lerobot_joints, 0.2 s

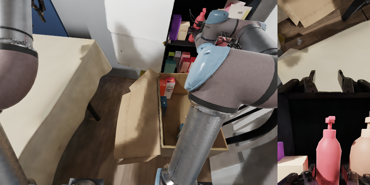R joints 72 -53 65 -2 81 1, 892 -360 99, 97 -15 -18, -16 -99 -3, 62. L joints 96 -53 22 -57 -87 312, 661 471 264, -3 5 -100, -82 57 5, 53. Camera 72 -12 559, 57 3 -82, 2 -100 -2
{"right_j1.pos": 71.8, "right_j2.pos": -52.9, "right_j3.pos": 65.1, "right_j4.pos": -2.2, "right_j5.pos": 80.6, "right_j6.pos": 0.6, "right_grip.pos": 71, "left_j1.pos": 96.4, "left_j2.pos": -53.2, "left_j3.pos": 22.2, "left_j4.pos": -56.9, "left_j5.pos": -87.4, "left_j6.pos": 311.7, "left_grip.pos": 60}

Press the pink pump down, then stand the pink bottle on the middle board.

{"right_j1.pos": 70.6, "right_j2.pos": -62.6, "right_j3.pos": 79.3, "right_j4.pos": -7.0, "right_j5.pos": 79.4, "right_j6.pos": 0.3, "right_grip.pos": 70, "left_j1.pos": 96.4, "left_j2.pos": -53.2, "left_j3.pos": 22.2, "left_j4.pos": -56.9, "left_j5.pos": -87.4, "left_j6.pos": 311.7, "left_grip.pos": 60}
